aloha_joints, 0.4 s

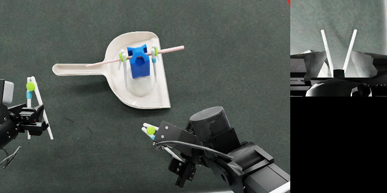R joints 21 106 60 -18 -12 -37, 363 -70 50, 29 35 -89, -86 50 -8, 53. L joints 9 104 62 -7 24 6, 461 254 126, 66 -31 -68, 19 95 -25, 42. Camera 264 18 707, 33 -3 -94, -8 -100 0
[0.165, 1.820, 1.084, -0.114, 0.423, 0.101, 0.49, 0.372, 1.856, 1.041, -0.307, -0.211, -0.651, 0.62]

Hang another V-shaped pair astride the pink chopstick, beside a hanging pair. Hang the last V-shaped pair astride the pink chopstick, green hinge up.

[0.191, 1.805, 0.904, 0.382, 0.655, -0.003, 0.26, 0.256, 1.796, 0.878, 0.037, -0.416, -0.594, 0.40]
